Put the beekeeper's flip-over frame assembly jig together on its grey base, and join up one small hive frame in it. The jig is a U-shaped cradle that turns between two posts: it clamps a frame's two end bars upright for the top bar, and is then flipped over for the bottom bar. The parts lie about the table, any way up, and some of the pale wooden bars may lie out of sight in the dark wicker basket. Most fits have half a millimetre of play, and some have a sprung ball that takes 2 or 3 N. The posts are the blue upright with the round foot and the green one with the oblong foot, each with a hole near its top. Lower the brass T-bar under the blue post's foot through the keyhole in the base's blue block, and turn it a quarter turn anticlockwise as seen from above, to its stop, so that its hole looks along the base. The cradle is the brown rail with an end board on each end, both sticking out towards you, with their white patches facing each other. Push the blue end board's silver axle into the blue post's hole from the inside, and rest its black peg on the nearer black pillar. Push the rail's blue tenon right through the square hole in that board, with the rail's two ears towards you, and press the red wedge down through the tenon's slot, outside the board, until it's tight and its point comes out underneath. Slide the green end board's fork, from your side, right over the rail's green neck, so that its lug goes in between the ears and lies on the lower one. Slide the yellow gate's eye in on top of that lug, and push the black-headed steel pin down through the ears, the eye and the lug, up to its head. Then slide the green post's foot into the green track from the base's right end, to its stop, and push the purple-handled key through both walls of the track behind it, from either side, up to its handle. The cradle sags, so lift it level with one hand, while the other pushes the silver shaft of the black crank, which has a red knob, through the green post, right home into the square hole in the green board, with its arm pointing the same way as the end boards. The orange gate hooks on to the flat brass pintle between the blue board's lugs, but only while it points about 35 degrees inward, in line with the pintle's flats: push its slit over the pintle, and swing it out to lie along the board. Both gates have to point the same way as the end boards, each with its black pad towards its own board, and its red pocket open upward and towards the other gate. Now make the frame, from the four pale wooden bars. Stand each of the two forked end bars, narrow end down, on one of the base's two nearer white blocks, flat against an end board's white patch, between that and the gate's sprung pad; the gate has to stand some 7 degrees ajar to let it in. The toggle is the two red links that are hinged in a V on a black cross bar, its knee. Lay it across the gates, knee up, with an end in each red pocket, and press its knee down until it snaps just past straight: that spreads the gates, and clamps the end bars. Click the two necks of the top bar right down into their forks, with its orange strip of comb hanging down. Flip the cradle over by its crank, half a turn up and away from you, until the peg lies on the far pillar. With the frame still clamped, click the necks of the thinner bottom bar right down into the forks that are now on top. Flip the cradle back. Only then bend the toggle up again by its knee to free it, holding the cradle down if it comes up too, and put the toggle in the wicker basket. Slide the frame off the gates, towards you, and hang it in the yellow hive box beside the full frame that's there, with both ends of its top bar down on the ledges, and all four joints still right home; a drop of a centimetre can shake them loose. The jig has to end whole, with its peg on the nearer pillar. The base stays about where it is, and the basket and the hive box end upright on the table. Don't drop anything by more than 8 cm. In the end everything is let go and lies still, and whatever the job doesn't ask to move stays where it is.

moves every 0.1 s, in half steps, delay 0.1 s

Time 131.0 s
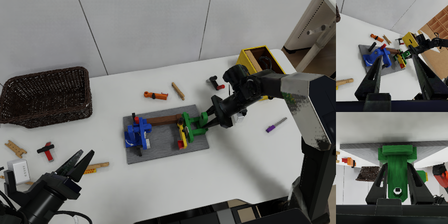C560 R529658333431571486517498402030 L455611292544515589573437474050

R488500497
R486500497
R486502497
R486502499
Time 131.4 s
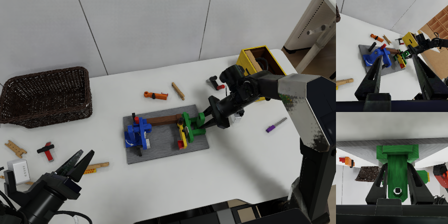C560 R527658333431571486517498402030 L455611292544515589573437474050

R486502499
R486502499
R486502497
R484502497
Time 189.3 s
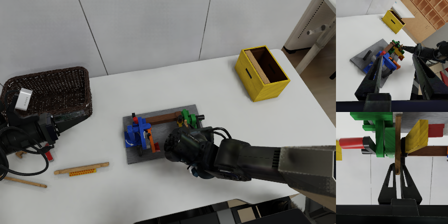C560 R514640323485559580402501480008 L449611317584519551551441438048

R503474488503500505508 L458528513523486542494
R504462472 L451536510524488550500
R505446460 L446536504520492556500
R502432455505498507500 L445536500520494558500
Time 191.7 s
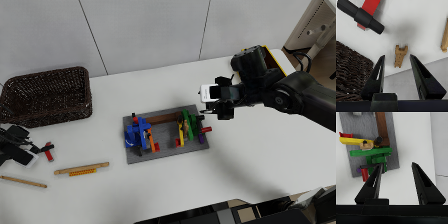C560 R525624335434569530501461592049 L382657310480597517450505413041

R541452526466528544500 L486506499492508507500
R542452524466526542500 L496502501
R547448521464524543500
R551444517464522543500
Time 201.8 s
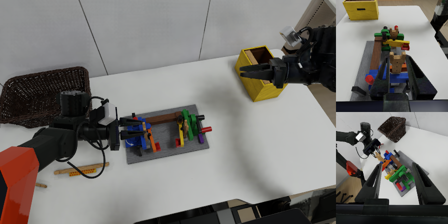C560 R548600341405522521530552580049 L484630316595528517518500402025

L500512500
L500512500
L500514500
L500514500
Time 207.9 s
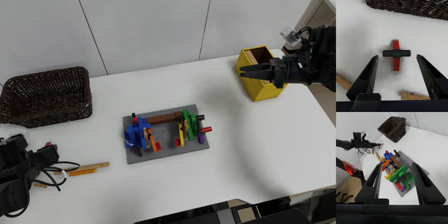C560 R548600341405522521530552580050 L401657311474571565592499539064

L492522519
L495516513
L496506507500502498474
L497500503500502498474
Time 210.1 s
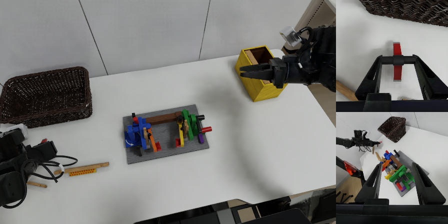C560 R548600341405522521530552580050 L400656314475572565592498538050

hold
L525482516496514501490
L550462532494530501490
L576434543498544502490
L589420542497548503490
L598412528497550503490
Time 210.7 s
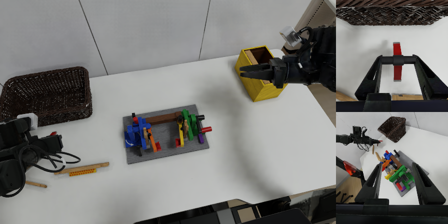C560 R548600341405522521530552580050 L410648319489575565599500517050

L602410518500552502490
L605414505500552502490
L609418497500552502490
L615430489500556502490
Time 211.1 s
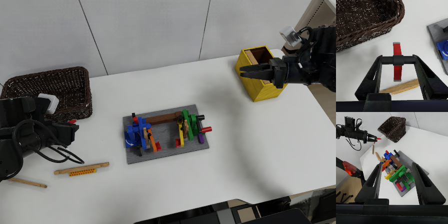C560 R548600341405522521530552580050 L431633321511577563598502480050

L620440485500558502490
L626462485498560500490
L632478488498562500490
L631504490498560500490
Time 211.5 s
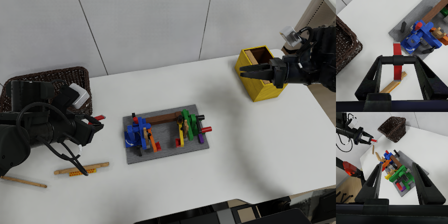C560 R548600341405522521530552580050 L455622317535577553582502442050

L633518492498560500490
L631534490498558500490
L629544492498554498490
L614544486498548498490
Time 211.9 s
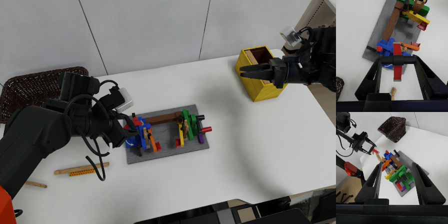C560 R548600341405522521530552580050 L480625315554577534552502414050

L600540483498542498490
L584536482500536498490
L574536481500530498490
L546538488498518498490
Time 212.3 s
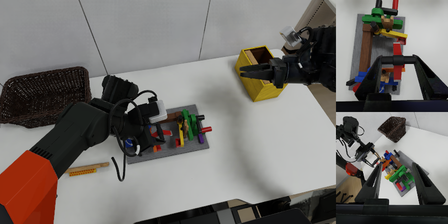C560 R548600341405522521530552580050 L498632312563576518526502403050

L524538493498510500490
L507526495
L504514499
L504506499
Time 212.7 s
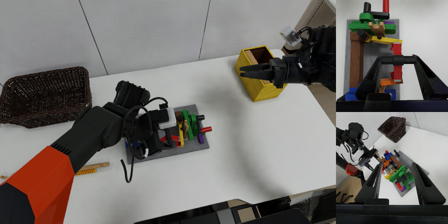C560 R548600341405522521530552580050 L503636311564575514520501402050

L502506498
L502506498
L502506498
L502504498
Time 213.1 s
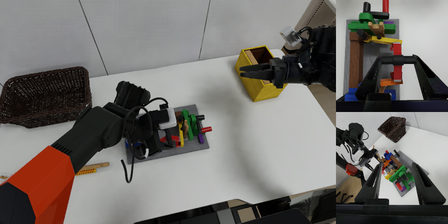C560 R548600341405522521530552580050 L503637310564575514520501402050

hold
hold
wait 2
L500506500502500498490
L498512502
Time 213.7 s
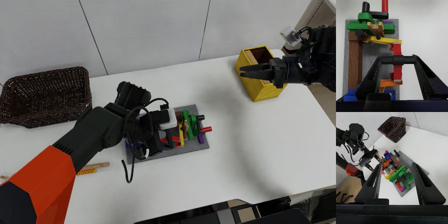C560 R548600341405522521530552580050 L503637311564575514519501402050

L497512497502500498490
L496504499
L496502499
L498502502
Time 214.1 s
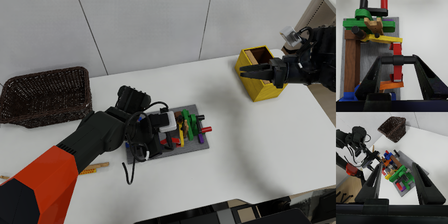C560 R548600341405522521530552580050 L503640310565575514519502402050

L498502502
L498506502
L498510502
L496510499
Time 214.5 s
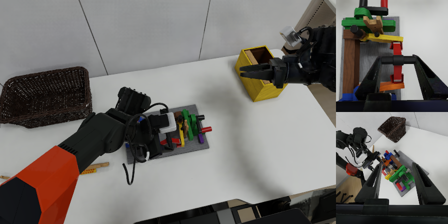C560 R548600341405522521530552580050 L503642310565574514519502402050

L496508501
L498506502
L498504502
L498504502
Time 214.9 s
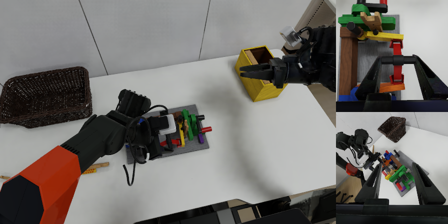C560 R548600341405522521530552580050 L503644310565574514519503402050

hold
hold
hold
hold
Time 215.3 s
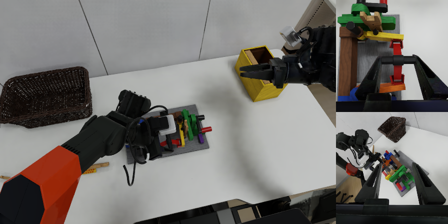C560 R548600341405522521530552580050 L503644310565574515519503402049

L498500500500500500514
L498500500500500500511
L498500500500500500507
hold
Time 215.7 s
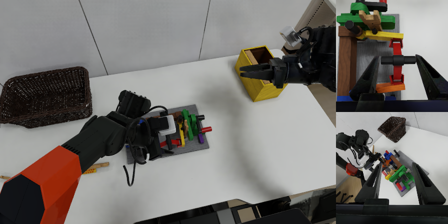C560 R548600341405522521530552580050 L503644310565574514519502402059

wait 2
L488486499
L478472497
L473458492510506508500
L472450488521514517500
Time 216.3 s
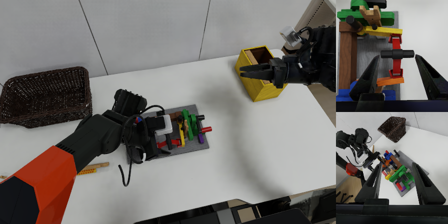C560 R548600341405522521530552580050 L500642309564576513517503402059

L480454479531524527460
L489460475537530537460
L494462470536536541463
L492460470534538540482
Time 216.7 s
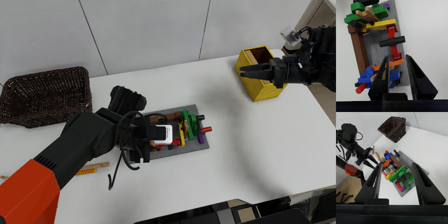C560 R548600341405522521530552580050 L495635306549585520496525403021

L489466475534538540494
L492472480534538540500
L496482489529540543500
L501488496527540543500
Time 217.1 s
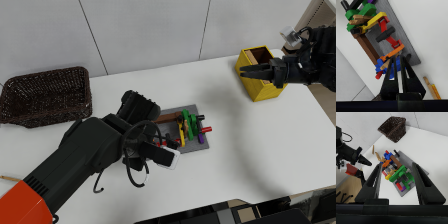C560 R548600341405522521530552580050 L491630302528591531460540418007

L510498508527540543500
L515510514525540546500
L524520520524540548500
L532526523522538548500
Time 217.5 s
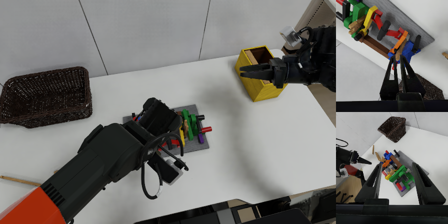C560 R548600341405522521530552580050 L491630304508589544427535442007

L540528525521538546500
L543528526521538546500
L539524519518530539500
L534520512513524532500
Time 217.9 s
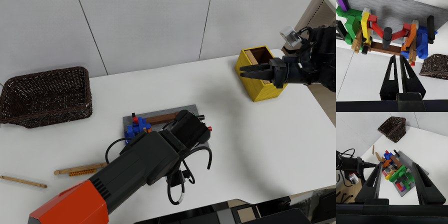C560 R548600341405522521530552580050 L496635310492582557406513468007

L527512508509518523500
L521506505507514516500
L514502503505508507500
L510500500
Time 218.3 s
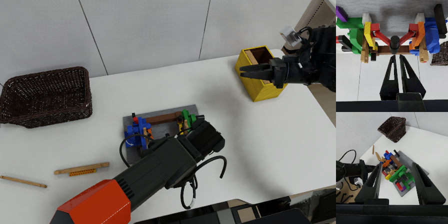C560 R548600341405522521530552580050 L500637311487577563402500480007

L506500499
L504500499
L504500499
L504500499
hold
